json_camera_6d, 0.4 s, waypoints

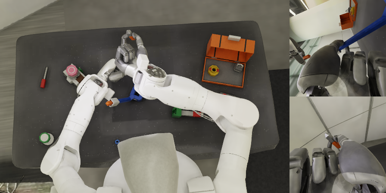R -53 -231 1278, -5 -100 -1, 91 -4 -41, 13, tips -45 -86 192, -42 -104 191, -23 -77 97, -4 -81 91, 15 -88 82. L -48 -133 1483, 98 -6 17, -16 -72 67, 15, tips -41 85 194, -40 108 193, -21 75 100, -1 76 94, 18 83 84. Camera 1538, 0 -24 -97
{"right": {"position": [-0.053, -0.231, 1.278], "rotation": [-0.413, 0.032, -0.910, 0.909, -0.044, -0.415], "gripper": 0.013, "thumb": [-0.045, -0.086, 0.192], "index": [-0.042, -0.104, 0.191], "middle": [-0.023, -0.077, 0.097], "ring": [-0.004, -0.081, 0.091], "little": [0.015, -0.088, 0.082]}, "left": {"position": [-0.048, -0.133, 1.483], "rotation": [-0.084, 0.686, 0.723, -0.163, -0.725, 0.669], "gripper": 0.015, "thumb": [-0.041, 0.085, 0.194], "index": [-0.040, 0.108, 0.193], "middle": [-0.021, 0.075, 0.100], "ring": [-0.001, 0.076, 0.094], "little": [0.018, 0.083, 0.084]}}

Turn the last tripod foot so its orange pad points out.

{"right": {"position": [-0.054, -0.236, 1.259], "rotation": [-0.526, 0.172, -0.833, 0.847, 0.023, -0.531], "gripper": 0.000, "thumb": [-0.045, -0.086, 0.192], "index": [-0.042, -0.104, 0.191], "middle": [-0.023, -0.077, 0.097], "ring": [-0.004, -0.081, 0.091], "little": [0.015, -0.088, 0.082]}, "left": {"position": [-0.048, -0.133, 1.483], "rotation": [-0.084, 0.686, 0.723, -0.162, -0.725, 0.669], "gripper": 0.000, "thumb": [-0.041, 0.085, 0.194], "index": [-0.040, 0.108, 0.193], "middle": [-0.021, 0.075, 0.100], "ring": [-0.001, 0.076, 0.094], "little": [0.018, 0.083, 0.084]}}
